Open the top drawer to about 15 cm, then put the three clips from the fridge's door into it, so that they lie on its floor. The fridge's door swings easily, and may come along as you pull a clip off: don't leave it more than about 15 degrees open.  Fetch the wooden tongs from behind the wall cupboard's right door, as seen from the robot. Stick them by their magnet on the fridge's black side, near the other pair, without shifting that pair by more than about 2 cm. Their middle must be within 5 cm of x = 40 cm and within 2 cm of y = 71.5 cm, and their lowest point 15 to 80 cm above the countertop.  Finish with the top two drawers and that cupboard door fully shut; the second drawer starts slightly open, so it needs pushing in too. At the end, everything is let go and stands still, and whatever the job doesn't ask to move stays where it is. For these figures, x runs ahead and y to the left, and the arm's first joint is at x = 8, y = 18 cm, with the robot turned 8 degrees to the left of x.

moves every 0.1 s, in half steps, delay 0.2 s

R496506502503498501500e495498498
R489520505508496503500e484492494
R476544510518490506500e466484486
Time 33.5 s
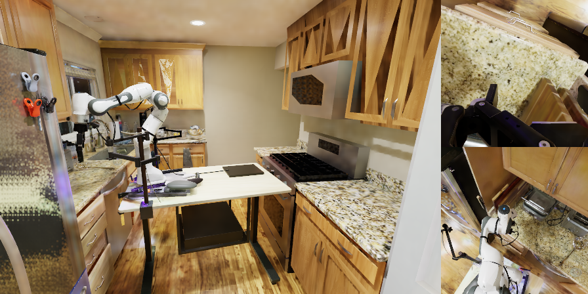C513 R288578555492599491547496412085e389498632

R462570512526482511500e444476476
R449598508534472514500e422470463
R447622503539462516500e402468452
R451640492543452514500e386468441
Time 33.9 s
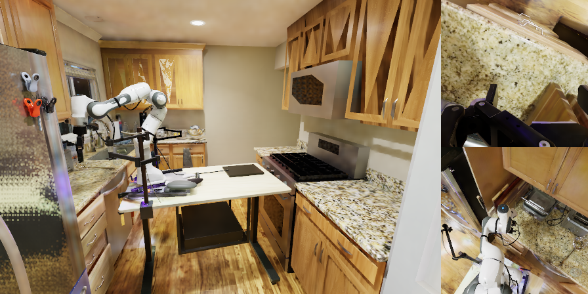C513 R285583557490599500552505415085e385496630

R461654479543442514500e375474431
R476664464540434512500e369482421
R496672454535428507500e367492415
R521678446531422502500e369502410
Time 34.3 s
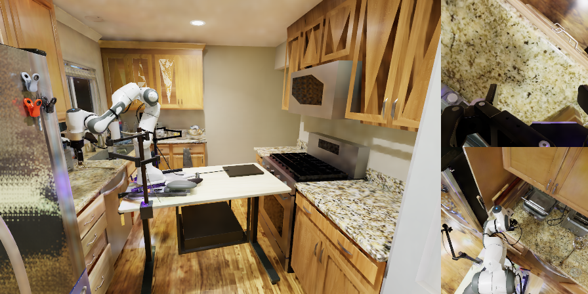C513 R278602558480596518570527434085e370492622

R547678441524420496500e375512409
R571674442520420490500e384522410
R590662447513424486500e397528415
R598644459510432483500e414532423
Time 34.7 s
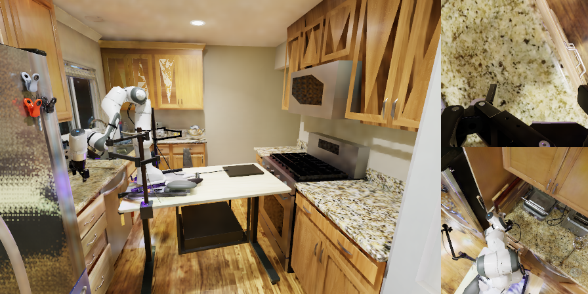C513 R281628551470592524589537472085e352492610

R594622471505442481500e427532435
R582594479504454483500e444528450
R561562485499468487500e465520467
R537532489498482494500e484510483
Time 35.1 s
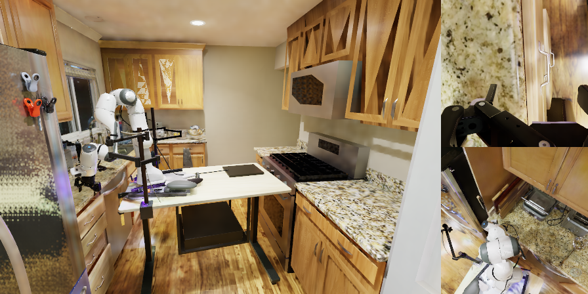C513 R295650546470593520595529508085e339496599

R518510492497492497500
R506500493
R502496495
R502494495
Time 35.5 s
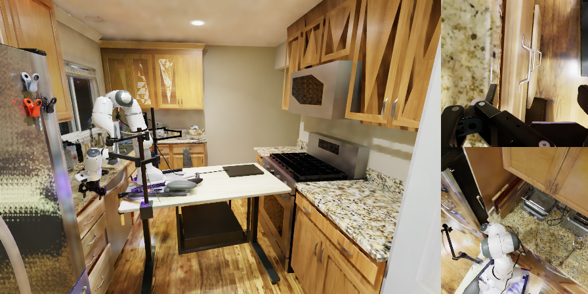C513 R300656545473594518595524518085e335498595

R500494496
R501496497
R500496500
R499496503
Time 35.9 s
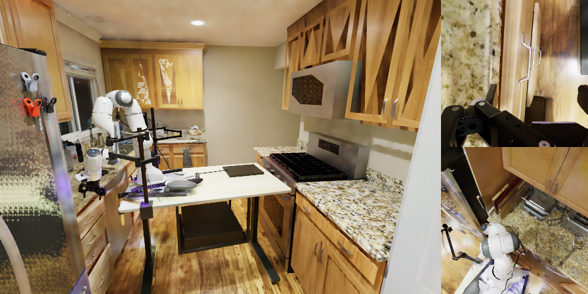C513 R301656544473595517595524518085e335498595

R499496503
R500496504
R500496504
R502496504
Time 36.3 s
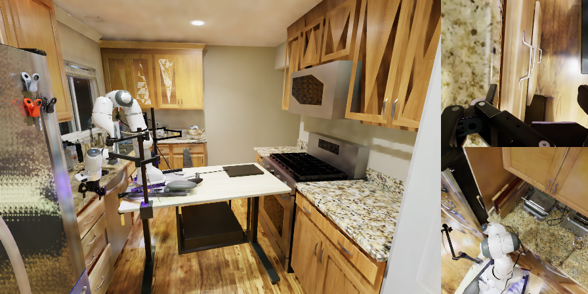C513 R301656544473595517595524518085e335498595

hold
hold
hold
hold
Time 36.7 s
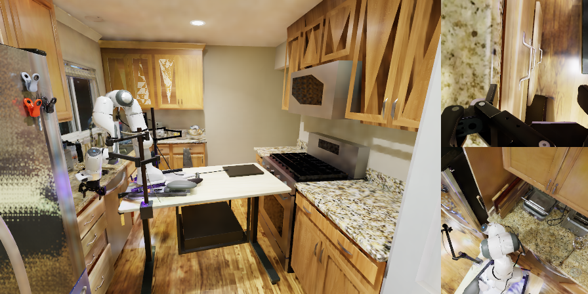C513 R301655544472595517595525518085e335498595

hold
hold
R500524500508498508460
R500546500513494516460
R503572501522492526460
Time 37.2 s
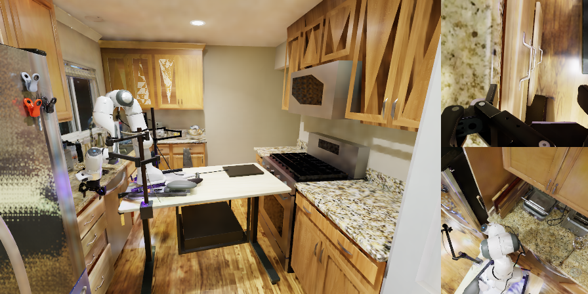C513 R301655544472594516595525518084e335498595

R500592496527492528460
R491608489527494528460
R479616487523496525467
R474614489522496521476
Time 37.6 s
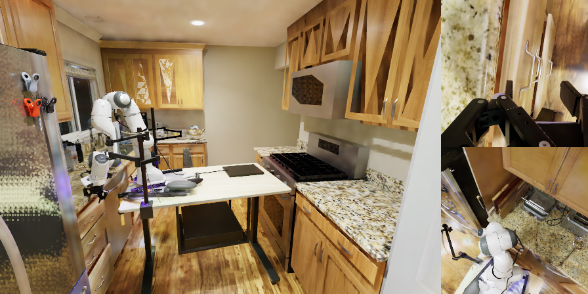C513 R302662546459589522590535525049e333502588

R461610495515498515485
R455602497511500511495
R452588499507500506500
R457572501506502504500
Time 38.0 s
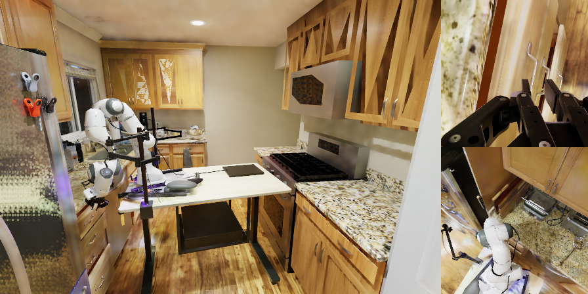C513 R300675546451582528586541530020e326513574

R467562499
R478554499
R486546497
R490542498
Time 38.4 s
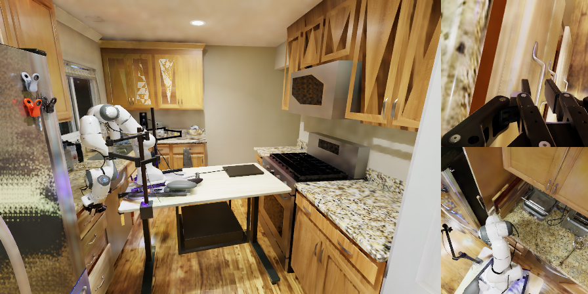C513 R294684547450581530585542531020e321521569

R493540499
R493536499
R493536499
R496538500
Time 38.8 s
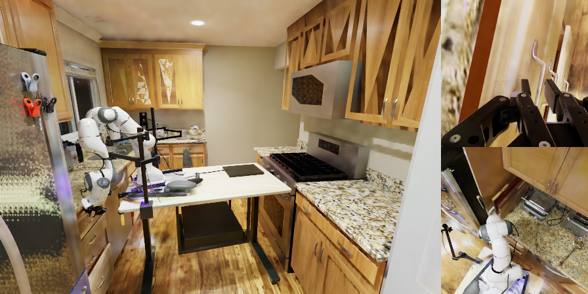C513 R293687548450581530585542531020e319524567

R496538500
R496532500
R497526497
R496522495
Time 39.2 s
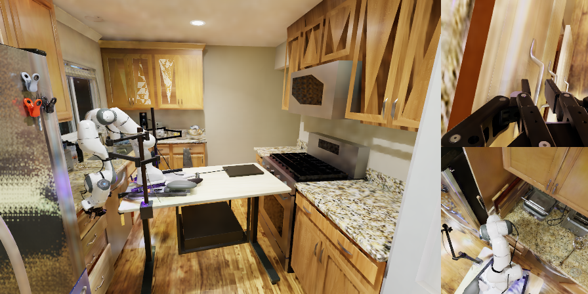C513 R293690548449581530585542531020e318526566

R496518495
R496518495
R497516497
R497516497
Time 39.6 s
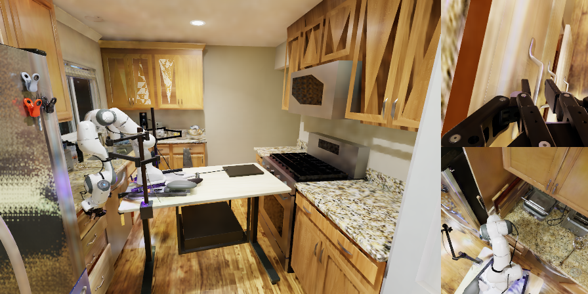C513 R293691548450581531585542531020e318528565

R497512499
R497506499
hold
hold
